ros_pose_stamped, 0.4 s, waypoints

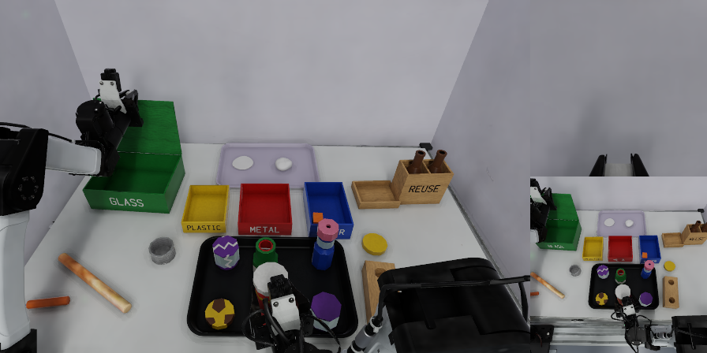R 164 -7 104, 96 27 -2, -27 96 -4, 59. L 633 366 257, 98 -7 17, -7 -100 0, 18. Camera -169 5 677, 75 0 -66, 1 -100 1
right_pose: {position: {x: 0.1640, y: -0.0070, z: 0.1043}, orientation: {x: -0.109, y: 0.704, z: 0.082, w: 0.697}}
right_gripper: {position: 0.0593}
left_pose: {position: {x: 0.6331, y: 0.3659, z: 0.2574}, orientation: {x: 0.644, y: -0.023, z: 0.764, w: 0.027}}
left_gripper: {position: 0.0180}

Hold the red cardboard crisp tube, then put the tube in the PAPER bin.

right_pose: {position: {x: 0.1631, y: -0.0078, z: 0.1217}, orientation: {x: -0.094, y: 0.702, z: 0.098, w: 0.699}}
right_gripper: {position: 0.0189}
left_pose: {position: {x: 0.6543, y: 0.3620, z: 0.2703}, orientation: {x: 0.569, y: -0.024, z: 0.821, w: 0.031}}
left_gripper: {position: 0.0139}
